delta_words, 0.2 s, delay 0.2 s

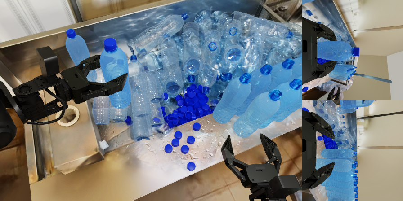R 284 603 251, -4 9 100, 100 0 4, 95. L -87 474 396, 77 19 60, 62 -3 -78, 73. Camera 797, 0 86 51, 100 0 0

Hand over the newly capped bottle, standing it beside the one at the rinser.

R right 7 down 15 tipnear 1 cw 2 close 1 L left 23 up 10 away 10 tipaway 1 ccw 3 tipright 1 close 41
